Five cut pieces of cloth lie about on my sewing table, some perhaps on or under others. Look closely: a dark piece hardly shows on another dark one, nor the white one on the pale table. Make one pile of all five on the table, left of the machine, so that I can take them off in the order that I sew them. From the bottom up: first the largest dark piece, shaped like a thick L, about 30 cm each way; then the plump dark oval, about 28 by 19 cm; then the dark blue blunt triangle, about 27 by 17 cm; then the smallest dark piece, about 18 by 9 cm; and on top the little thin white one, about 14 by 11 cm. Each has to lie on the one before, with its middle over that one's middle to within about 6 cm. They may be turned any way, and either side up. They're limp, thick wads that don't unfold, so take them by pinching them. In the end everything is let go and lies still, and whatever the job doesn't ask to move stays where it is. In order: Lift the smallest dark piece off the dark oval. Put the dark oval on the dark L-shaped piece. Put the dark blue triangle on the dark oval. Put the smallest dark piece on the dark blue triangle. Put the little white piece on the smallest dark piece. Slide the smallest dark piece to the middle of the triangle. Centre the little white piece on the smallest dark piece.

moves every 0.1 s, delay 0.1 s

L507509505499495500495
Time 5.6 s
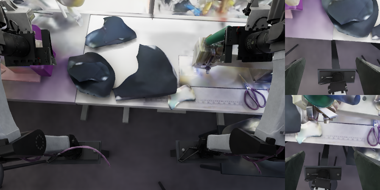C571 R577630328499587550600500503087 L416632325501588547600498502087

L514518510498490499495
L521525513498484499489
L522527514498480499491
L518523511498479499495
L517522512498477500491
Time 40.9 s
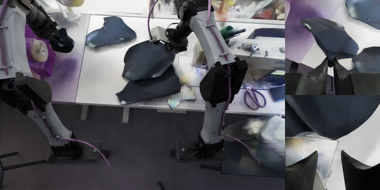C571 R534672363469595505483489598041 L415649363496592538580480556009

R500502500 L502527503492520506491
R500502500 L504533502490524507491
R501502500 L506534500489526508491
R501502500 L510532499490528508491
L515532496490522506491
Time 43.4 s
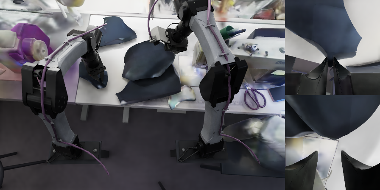C571 R534672364469595505483489598041 L450696336499600498591502540009

L514518487
L509508492
L506501494
L504498496501500500520
L504498497501500500520
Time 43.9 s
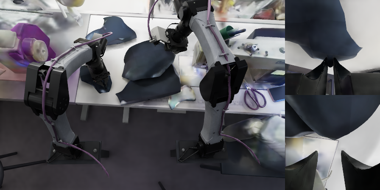C571 R534672364469595505483489598041 L453702333499600498591502542010

L504497497501501500516
L504497497
L504496498
L502497499
L501486500505500501500
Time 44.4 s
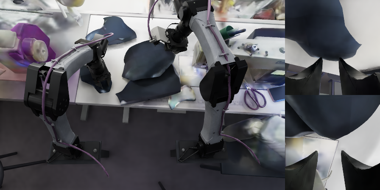C571 R534672364469595505483489598041 L454701332499600498591502541027

L500475500509500504500
L499459502514500507510
L496450503518499510510
L494456503516498511510
L492466504513498511505
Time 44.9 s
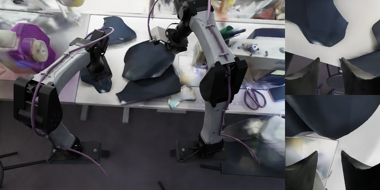C571 R534672364469595505483489598041 L456688332497599515592497540037

L492482505507498508500
L493491507504498506500
L494494507503498504500
L496494507503499503500
L497494506502499503500
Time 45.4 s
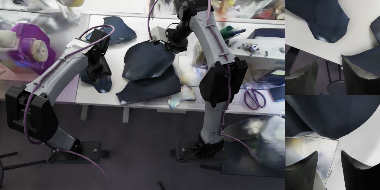C571 R534672364469595505483489598041 L455683331490597521591500541041

L497494506502500502500
L498494506
L499496505
L499498503
L500499502
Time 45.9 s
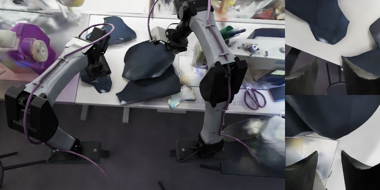C571 R534672363469595505483490598041 L454681333489597523591501541041

hold
hold
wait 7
L492500502500507500500
L484497504499513500500
R488502498500504501500 L477495505499519500500
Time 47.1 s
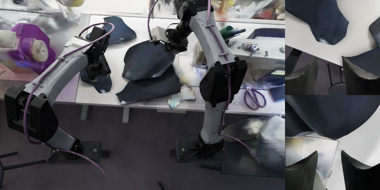C571 R534672363469595505483490598041 L453681333489597524592502538041

R477504496500508501500 L475493506500523499500
R466504493500512501500 L479491506501524498500
R456502489500515501500 L483490506502523497500
R455501488500516501500 L486488505502521497500
R457500489499518501500 L487487506503520496500
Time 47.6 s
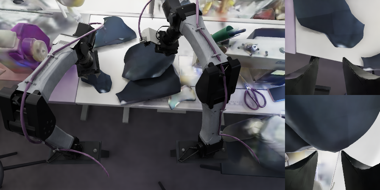C571 R524676363469595508492489599041 L443680335492597522599505515041

R459500490499519501500 L487487506503520496500
R457502491500520501500 L486487505503519497500
R455503493501520502500 L487487505503519497500
R455502493501521502500 L487488504502519497500
R455501494501521502500 L486488504502519496500
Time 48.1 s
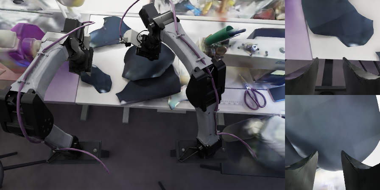C571 R507679359470595513512490599041 L436678337498597523600503493041

R454499496502521502500 L485489504502520496500
R453498497503520502500 L485490505501521496500
R457496498503519502500 L487492505501520497500
R464495499503517503500 L486494506501522497500
R471494499503515502500 L483497506500523497500
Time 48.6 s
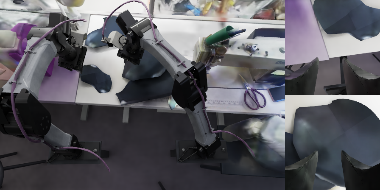C571 R490683357473595518532491594041 L428673339504597523596503472041

R480492500503511502500 L488499505500518496500
R487491501503507502500 L490499506500517496500
R492490501503504502500 L492498505500517496500
R493490502503502501500 L491498505500516496500
R493490502503501501500 L493499504501513496500
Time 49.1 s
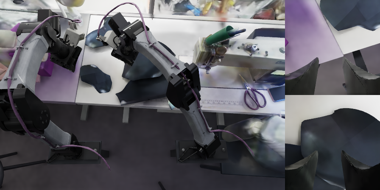C571 R485684356475595520542492590041 L422672341509597520588502452041

R493490502503501502500 L495500505501512496500
R494493500503500501500 L496500504500510496500
R496495499 L495500504500510496500
R497495500 L495500504500509496500
R499495501 L496500504501509496500
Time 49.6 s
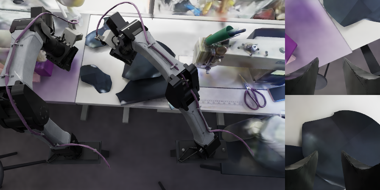C571 R484683356475594522542490590041 L418671342512598518580501441041

R500495502 L499501503501506496500
R499495501 L502502502501504496500
R499495501 L504502502500502496500
R499496501 L504502501500501495500
R500496501 L504503501500500495500
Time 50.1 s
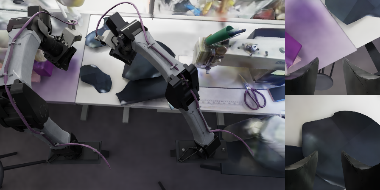C571 R484683356475594523542489590041 L416670342513598518576502436041

R500497500 L504503501500500495500
R500497500 L503503501500500496500
R500497500 L502502501
R501497500
R501497500
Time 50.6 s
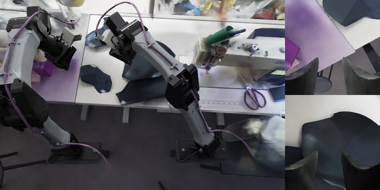C571 R483683357475594523542489590041 L417671343517597518576498435041

R500497500
R500497500
R500497500
R500497500
R501497500
R501498500
hold
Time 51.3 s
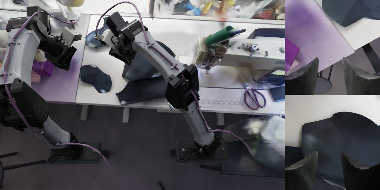C571 R483682357475594523542489590041 L417671343518597518576498435041

hold
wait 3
R501502499
R499513501498501498500
R498524502497501495500
R497536503496501493500
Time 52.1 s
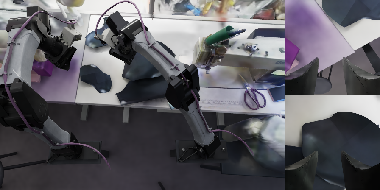C571 R483681357474594524542489590041 L417671343518597518576498435041

R495550505495502490500
R497558501494501490500
R497555500495501493500
R498546498497501496500
R501545495496501496500
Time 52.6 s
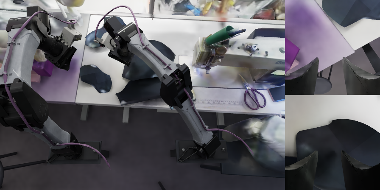C571 R482691360479595523543488590041 L417671343518597518576498435041

R504537492495501495500
R503524492496501496500
R505522492495501495500
R505521492495501496500
R504521492496501496500
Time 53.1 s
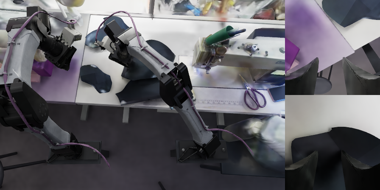C571 R481696360479595523542487590041 L417671343518597518576498435041

R504521492496501496500
R504520492495501496460
R505519493495501496460
R504518494495501497480
R503516497497500497490
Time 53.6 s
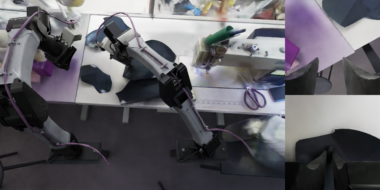C571 R481697359480595523543487590010 L417671343518597518576498435041

R503515498497500497490
R503514498497500498490
R503503497499500499490
R504494496
R506480495501500501490
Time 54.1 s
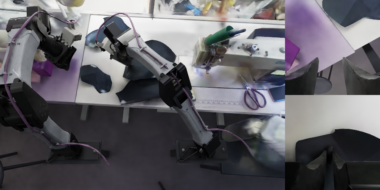C571 R481698359481596523543487589010 L417671343517597518576498435041

R507466493503500502490
R506461494503500503490
R503456497505500504490
R498457502507499506490
R496458504507499507490
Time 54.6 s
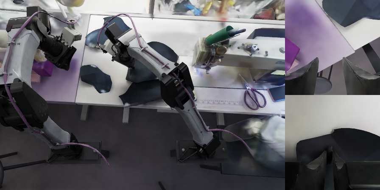C571 R484697355484597519543489590010 L417671343517597518576498435041

R495459506507499507490
R494459506508499507490
R494459507508499507490
R494459507508499507490
R494462507507499506490
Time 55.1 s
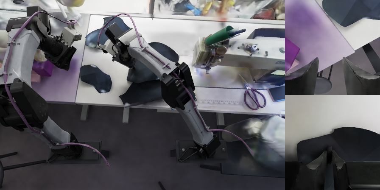C571 R485695355484597519543489590010 L417671343517597518576498435041

R495468507506499506491
R495479506505499504491
R496488505504499503491
R497494504503500502491
R498497503
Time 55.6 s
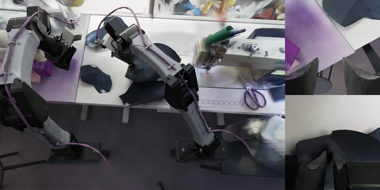C571 R484687356480595524544487589010 L417671343517597518576498435041

hold
hold
hold
R501494494498496501491
R503489488496491502491
R505485482495488502491
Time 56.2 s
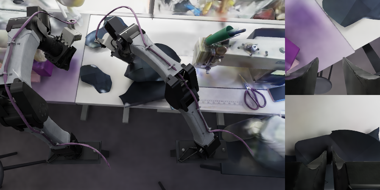C571 R484686356479595524542487590010 L417671343517597518576498435041

R507485478493485503491
R509491474492483502491
R509498471491480502491
R511504470492478502491
R513506470493476502491
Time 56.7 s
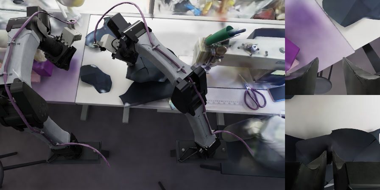C571 R485677348470594516524491597010 L417671343517597518576498435041

R514507472494477503491
R514507474494478503491
R511508482495484502491
R510510484495486501491
R510513484495488501491
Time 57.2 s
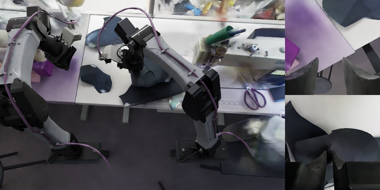C571 R489676339465593504499495600010 L417671343517597518576498435041

R511513484495489500491
R510511487495491500491
R509510489496493500491
R510511488495493500491
R510512488495493500491
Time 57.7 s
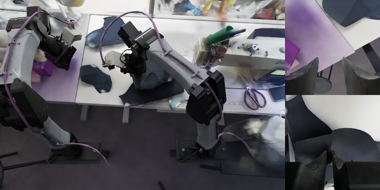C571 R491677335464593499487496599010 L417671343517597518576498435041

R510512488495493500491
R510512489495494500491
R508511491495496500491
R506510493496497500491
R505510494496499500491
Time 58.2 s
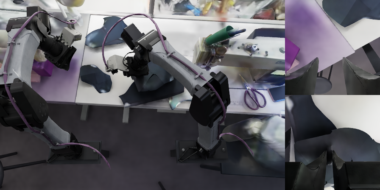C571 R493677333463593496480496598010 L417671343517597518576498435041

R505510495495499500491
R504510495495500499491
R504511495495500499491
R504511495496500499491
R504509496496500499491
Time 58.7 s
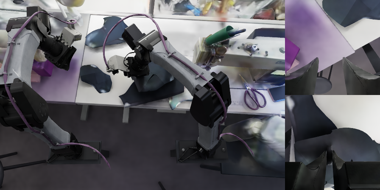C571 R493678332462592494479498598010 L417671343517597518576498435041

R502505498
R500503499
R500503499
R500503500
R500503500
R500503500
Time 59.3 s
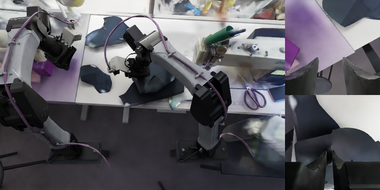C571 R494679331462592492479500598010 L417671343517597518576498435041

R500503500
R500503500
R500503500
R500503500
R500502500
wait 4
R499508499
R497515498499502501491
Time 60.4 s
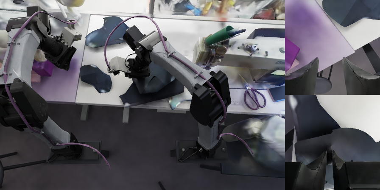C571 R494679331463592492479500598010 L417671343517597518576498435041

R497521496498503501491
R497522494497503501491
R497521494497503501491
R497519494497503501491
R497518494497503501491
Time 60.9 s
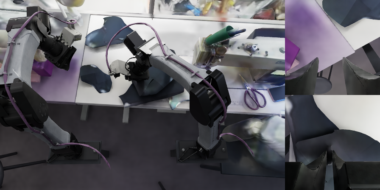C571 R493687331461592492482500598010 L417671343517597518576498435041

R497518494496503502491
R498513494497502501491
R499508494497501501491
R499506494497501500520
R499505495497501500520
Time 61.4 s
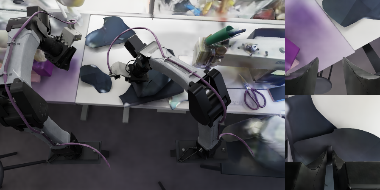C571 R493691331460591492483501599011 L417671343517597518576498435041

R499505495497501500516
R499504496
R500503496
R500503497
R501491498
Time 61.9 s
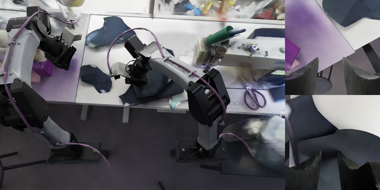C571 R493691330459591491484503599029 L417671343517597518576498435041

R502478499
R504459502501500500509
R503442509504500503509
R500441514506500505509
R500447515507500506505
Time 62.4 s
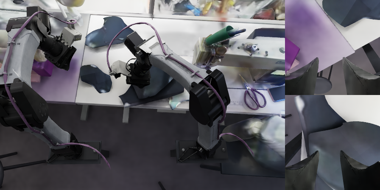C571 R495684327463592485485510598038 L417671343517597518576498435041

R499461512507499505500
R498472509507498505500
R498479507507498504500
R498480507506498504500
R499480506506498504500
